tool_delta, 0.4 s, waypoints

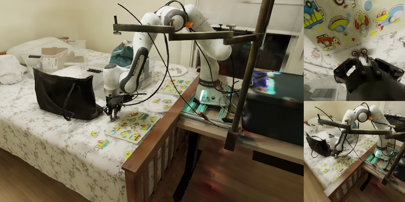R -245 704 1045, -6 100 6, -74 -1 -67, 28. Camera 718, 0 49 87, 100 0 0

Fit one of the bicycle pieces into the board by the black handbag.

R500500500500500500472
